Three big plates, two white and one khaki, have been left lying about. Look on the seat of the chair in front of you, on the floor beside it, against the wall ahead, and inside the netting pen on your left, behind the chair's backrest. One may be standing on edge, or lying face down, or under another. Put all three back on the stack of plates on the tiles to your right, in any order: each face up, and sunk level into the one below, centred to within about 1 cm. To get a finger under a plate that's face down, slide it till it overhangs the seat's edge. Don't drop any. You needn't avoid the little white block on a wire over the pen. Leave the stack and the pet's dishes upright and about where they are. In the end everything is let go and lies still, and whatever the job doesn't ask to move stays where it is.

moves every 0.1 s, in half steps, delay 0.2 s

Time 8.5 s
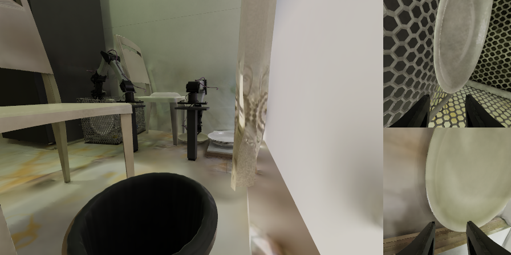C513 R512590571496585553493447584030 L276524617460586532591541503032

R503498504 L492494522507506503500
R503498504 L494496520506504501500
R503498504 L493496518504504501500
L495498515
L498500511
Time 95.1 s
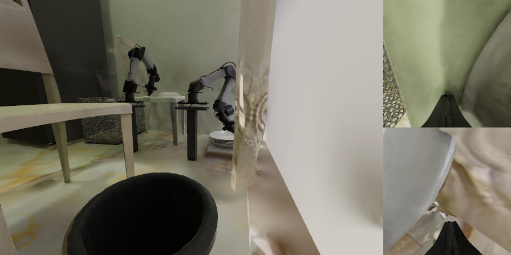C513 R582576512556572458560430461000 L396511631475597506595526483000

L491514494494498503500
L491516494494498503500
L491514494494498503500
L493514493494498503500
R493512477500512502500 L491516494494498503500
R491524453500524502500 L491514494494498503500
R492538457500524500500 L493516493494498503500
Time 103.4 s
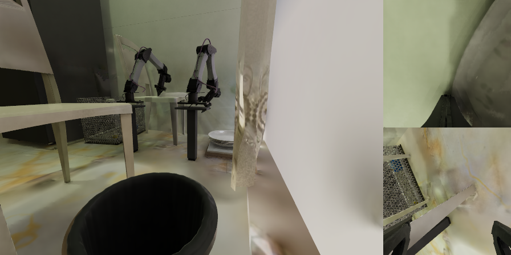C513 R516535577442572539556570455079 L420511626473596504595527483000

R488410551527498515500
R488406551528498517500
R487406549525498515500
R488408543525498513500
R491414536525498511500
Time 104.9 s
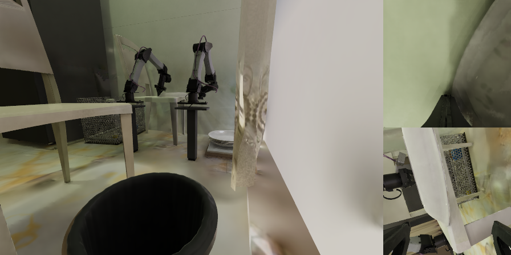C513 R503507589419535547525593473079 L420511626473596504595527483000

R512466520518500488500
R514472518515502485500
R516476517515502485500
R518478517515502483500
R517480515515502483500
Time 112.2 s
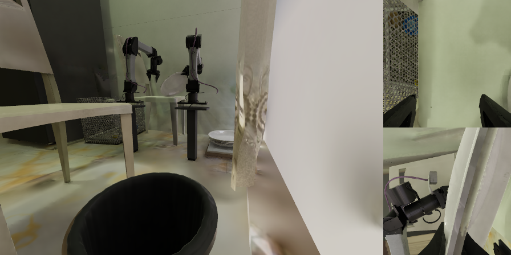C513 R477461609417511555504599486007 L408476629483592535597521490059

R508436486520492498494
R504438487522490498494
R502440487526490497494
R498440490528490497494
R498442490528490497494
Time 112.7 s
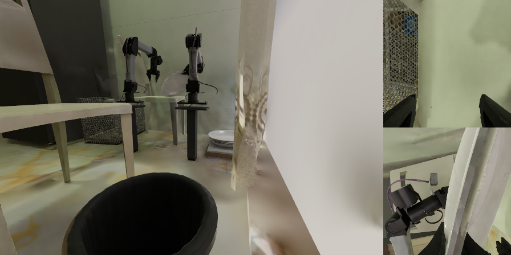C513 R479461609418513556503598482007 L408476629483592535597521490059

R498440490528490497494
R498442490528490497494
R496442491528490497494
R494446491527490495494
R495454493524492495494
R497468496520496496494
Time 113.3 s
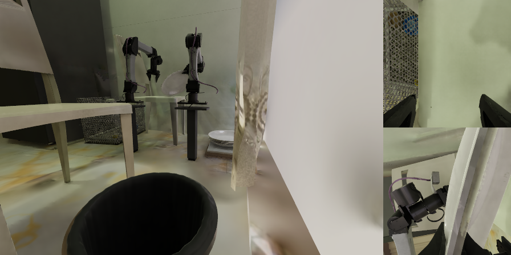C513 R479458608417512555504599484007 L408476629483592535597521490059

R500484502512498498494
R501498504
R501504506
R503506506
R503506506
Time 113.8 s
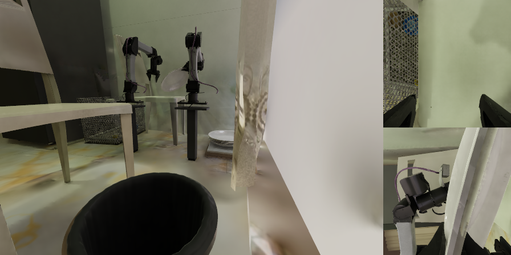C513 R478453607415508552505600495007 L408476629483592535597521490059

R501508506
R501508506
R503508506
R501506506
R501506506
R503506506
R501506504
R500506502
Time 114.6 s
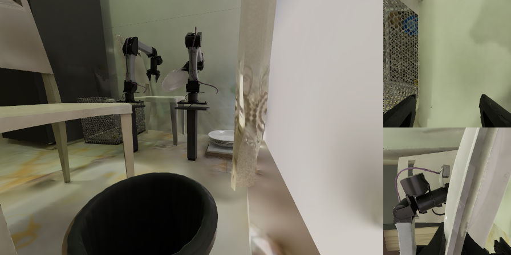C513 R478452607415507553506600495007 L408476629483592535597521490059

hold
hold
hold
R524492508496508499494
R548484517493516495494
R574476522490526492494
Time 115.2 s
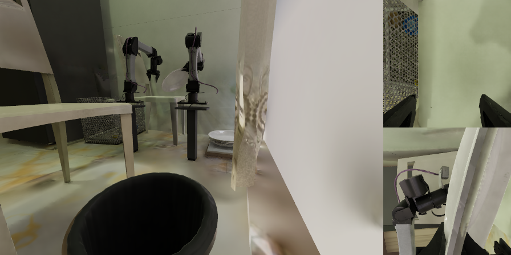C513 R479453608416508553506600495007 L408476629483592535597521490059

R585474520489530488494
R584480512486530489494
R582486500481530487494
R580488493479530488494
R571488486481526487494
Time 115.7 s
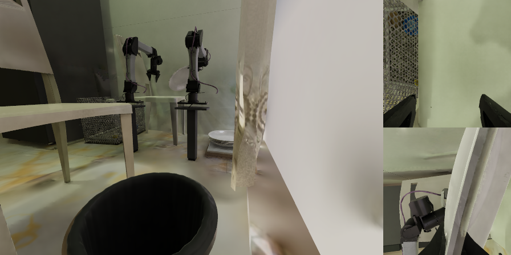C513 R494447613427514567510599490007 L408476629483592535597521490059

R571494480479528486494
R574498473476528482494
R554502473479522486494
R551520470474520483494
R548542466468518480494
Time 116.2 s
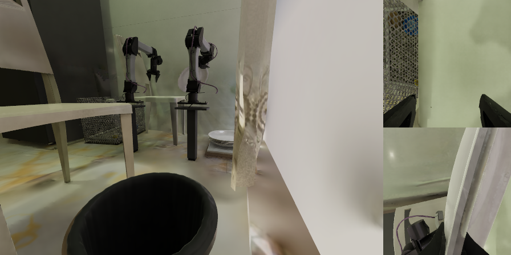C513 R511445614445529578516596476007 L408476629483592535597521490059

R542566463459514479494
R538586466455510478494
R521582473462504485494
R511594471459500488494
R504594469459498488494
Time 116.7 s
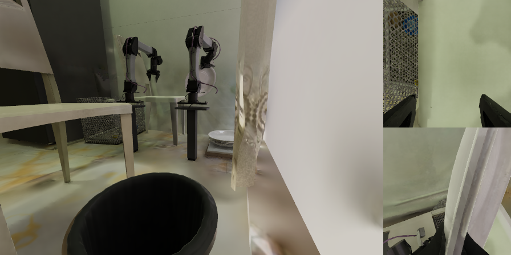C513 R522452611461550577526587458007 L408476629483592535597521490059

R501576471466496490494
R496580470463494489494
R492584469461490487494
R488574472465490488494
R486582468463488487494
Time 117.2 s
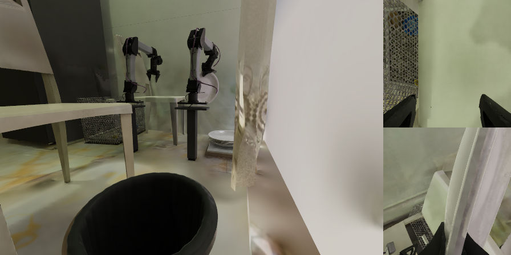C513 R526466608467567566532574441007 L408476629483592535597521490059

R484590462458488486494
R485578464463488489494
R484586460459488488494
R487592456456486484494
R486578458461488487494
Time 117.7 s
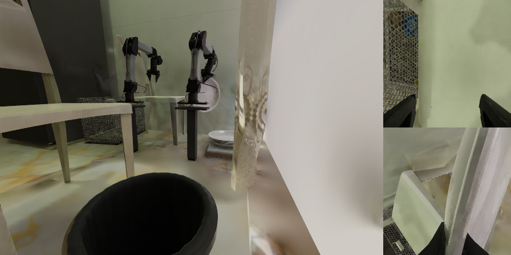C513 R526481606473582550544557431007 L408476629483592535597521490059

R487586454458488486494
R490592447454488483494
R488580449458488486494
R489590441454488483494
R491598434449486481494
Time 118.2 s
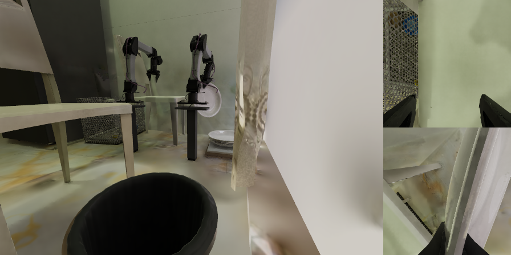C513 R527494604481592534555539426007 L408476629483592535597521490059

R490584437454490484494
R492594430449488481494
R495598423449488477494
R496584427453490479494
R497592421450488475494
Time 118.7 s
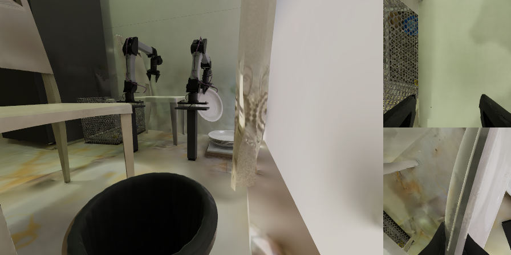C513 R527507603490598519564521426007 L408476629483592535597521490059

R502596418448488472494
R503580422452490475494
R506586415450488471494
R511588410447488468494
R509574413452490471494
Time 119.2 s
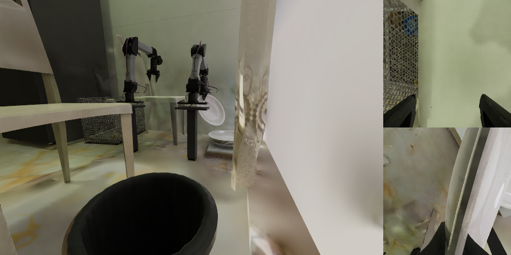C513 R527521601503600505571502430007 L408476629483592535597521490059

R512580404447488468494
R515582399446486464494
R518566403450488465494
R519572397448486463494
R522572392447486459494
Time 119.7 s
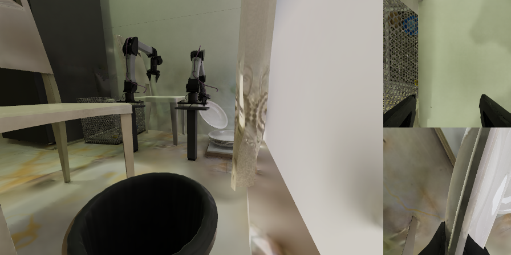C513 R528535598517598493575483436007 L408476629483592535597521490059

R525560397450486461494
R525564389447484457494
R528562382446484455494
R529552386449484457494
R529552378446482455494
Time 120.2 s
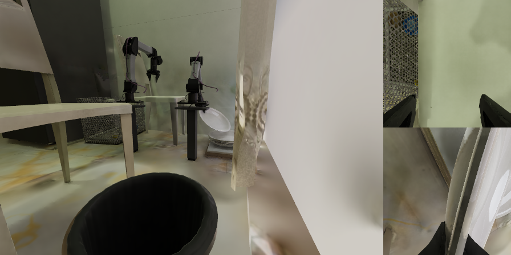C513 R529549593531594484576465445007 L408476629483592535597521490059

R532550373446482453494
R534546373446480453494
R534538373448482455494
R535522377451484459494
R535506387454486462494
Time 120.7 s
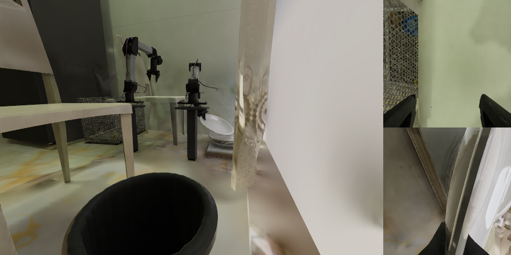C513 R530565585546586477573448456007 L408476629483592535597521490059

R532496394456486464494
R531490396457486466494
R529486397455488468494
R526482395455488470494
R527480397455490470494
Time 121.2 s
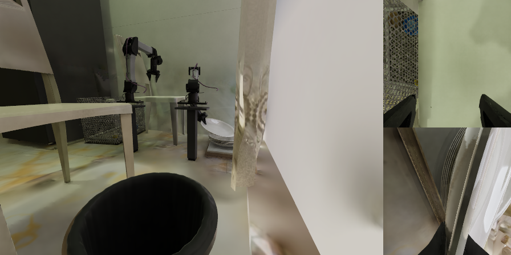C513 R532573579554581475571441461007 L408476629483592535597521490059

R527478397455490470494
R527478397453488470494
R527476397456490472494
R526470401456490472494
R524466406458490474494
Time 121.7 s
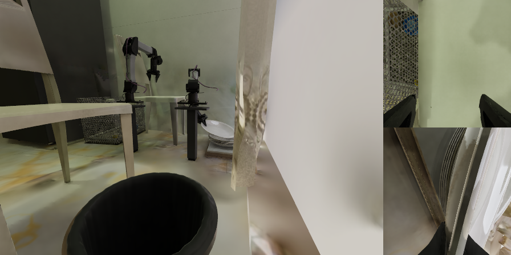C513 R532576577556578474569438463007 L408476629483592535597521490059

R525464408458490474494
R525464408456490474494
R524462406456492474494
R524462406456492474494
R524464412459492475494
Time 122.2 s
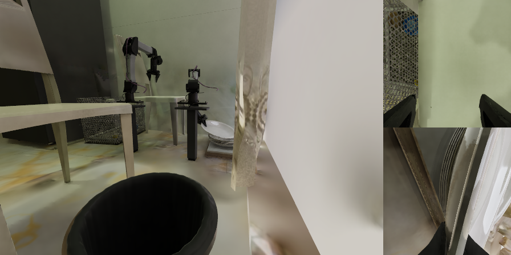C513 R532577576557578475569437464007 L408476629483592535597521490059

R522464426463494479494
R520464447470494483494
R515466464477496486494
R511472473480496490494
R506478478483498495494
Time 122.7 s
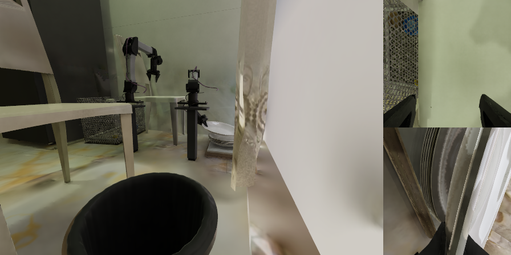C513 R534575568563571468565430472007 L408476629483592535597521490059

R503484483487498498494
R500492490492500502494
R499496496
hold
hold
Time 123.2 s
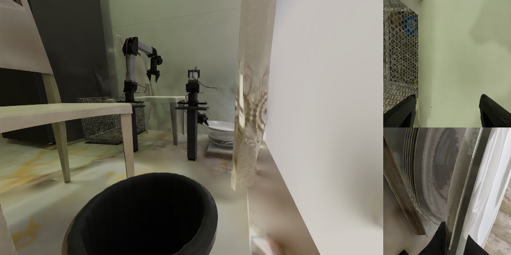C513 R536572565567565464562424479007 L409476629483592535597521490059

hold
R499500504
R499500504
R499500504
hold
R499500504
R497500505
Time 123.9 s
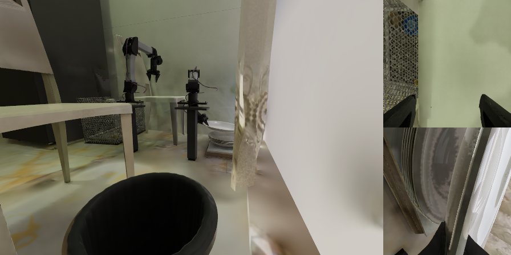C513 R536572564567565463562424480007 L409476629483592535597521490059

R512518498
R529536492505500503494
R542552486
R551566478
R548570472
R544568475
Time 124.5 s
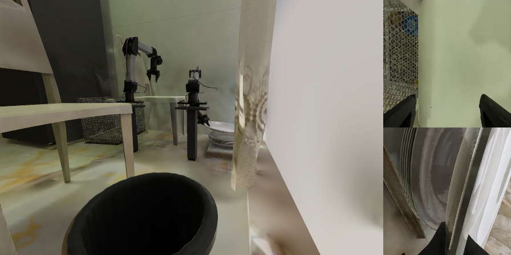C513 R539575565565567464564426478007 L409476629483592535597521490059

R538556486501494494494
R536548497502494489494
R527536503504494489494
R521528504504496489494
R512522500505496493494
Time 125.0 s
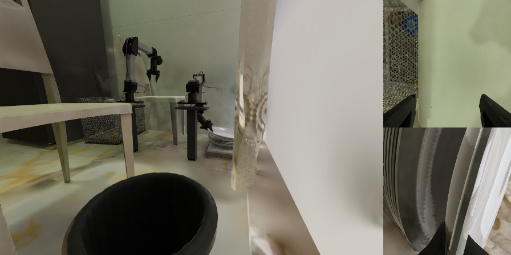C513 R546585560564567462565427479007 L409476629483592535597521490059

R510520498503498493494
R511514494503498495514
R513508491501500496514
R512502489506500511527
R506500491514502532516
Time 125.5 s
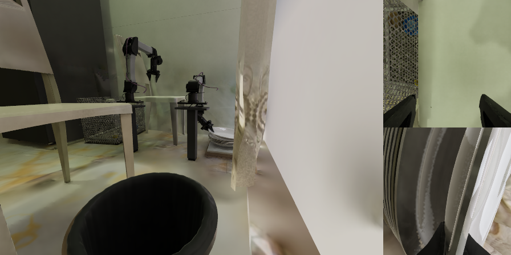C513 R547585562567565464563425480014 L409476629483592535597521490059

R494494503521502547525
R483494528529502555517
R471504550531500543511
R457512551527498532500
R448518539521498522500
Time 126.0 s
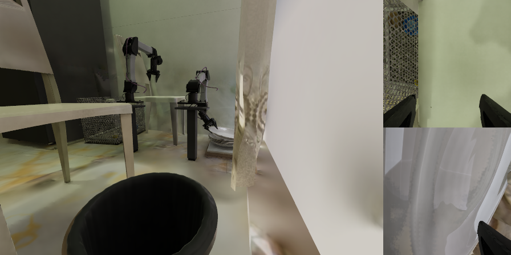C513 R549580556555574462573435479052 L409476629483592535597521490059

R443516531516498519500
R443512530515500515500
R445508533515504513500
R434486535514506511500
R420464540514508511500
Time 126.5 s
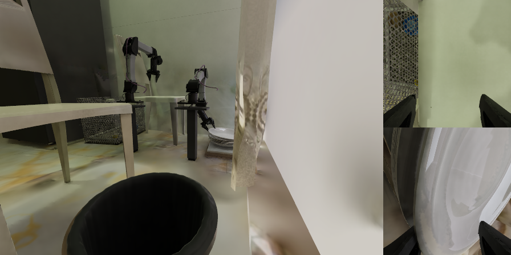C513 R543580560551579467578441479054 L409476629483592535597521490059

R436470535514508511500
R454490525515510513500
R471514506509512515500
R475524499507510515500
R476526503509508517500
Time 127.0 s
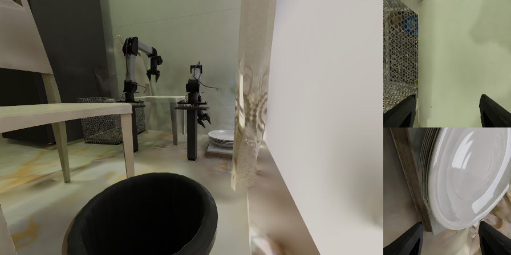C513 R536572565553579470577440479054 L409476629483592535597521490059

R477526509511508516500
R479526508511506514500
R483522505508506511500
R488516502506504509500
R493512497
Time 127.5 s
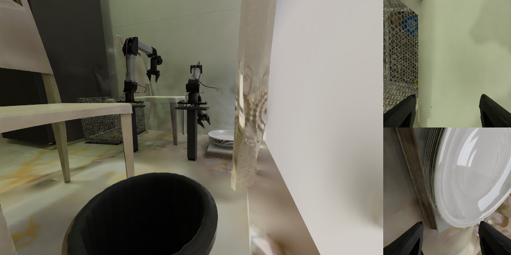C513 R534573566549582470579443475054 L409476629483592535597521490059

R497508493
R500506492
R501502494
R503500495
hold
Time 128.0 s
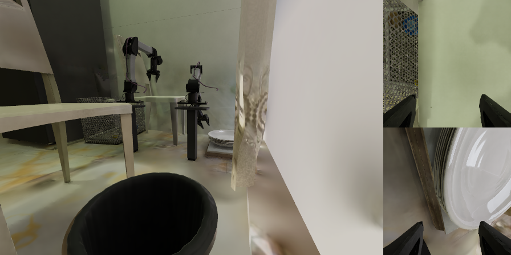C513 R532575566546584472580447472054 L409476629483592535597521490059

hold
hold
hold
hold
hold
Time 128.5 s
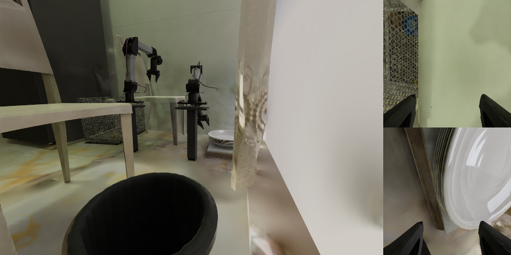C513 R532575566546584471580447472054 L409476629483592535597521490059

hold
hold
hold
hold
hold
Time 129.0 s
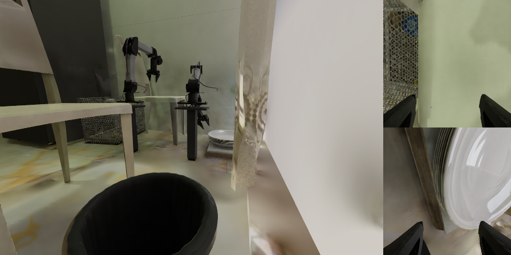C513 R532575566546584471580447473054 L409476629483592535597521490059

hold
hold
hold
hold
hold
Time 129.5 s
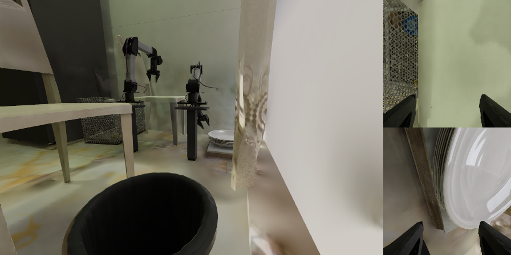C513 R532575565546584471580447473054 L409476629483592535597521490059

done
